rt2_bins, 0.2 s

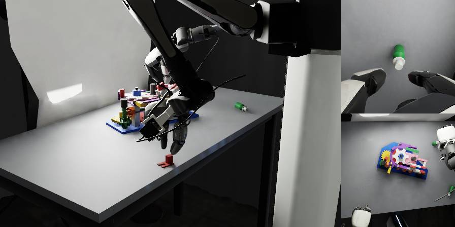R 620 -175 101, 0 -19 -98, 100 1 -1, 32, tips -12 -101 80, -12 -43 86, -23 -74 14, -41 -74 7, -58 -73 -5. L 175 273 49, -3 -17 -98, 98 -20 0, 27, tips 12 -98 78, 13 -46 77, 18 -72 14, 35 -73 4, 53 -71 -3. Camera -527 1046 492, 64 -71 -31, -74 -67 0

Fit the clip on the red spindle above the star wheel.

0 128 128 128 128 128 128 156 128 128 128 128 128 128 128 128 128 128 128 128 128 128 128 128 128 128 128 128 128 166 128 128 128 128 128 128 128 128 128 128 128 128 128 128 128
